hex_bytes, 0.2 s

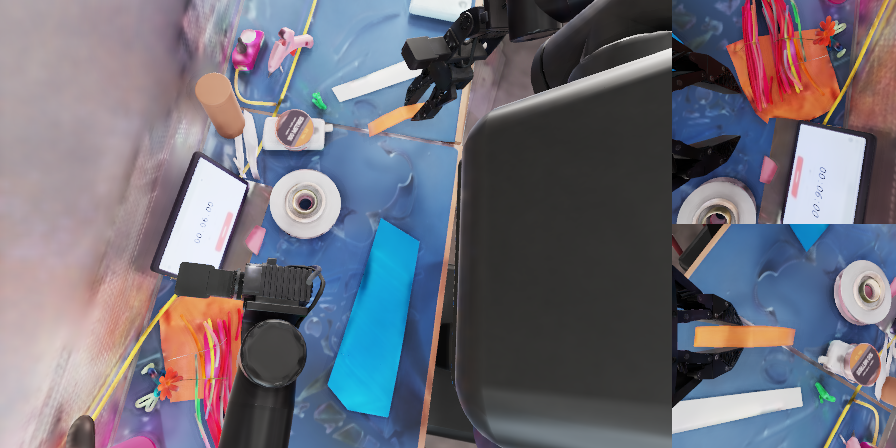R 172 859 482, -32 94 -13, -35 1 94, 30. L -132 809 73, -20 98 3, 10 0 99, 59. Camera 925, 0 97 25, 100 0 0

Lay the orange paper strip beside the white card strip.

7229287EB8067C17F5BF88008008008008008006BB
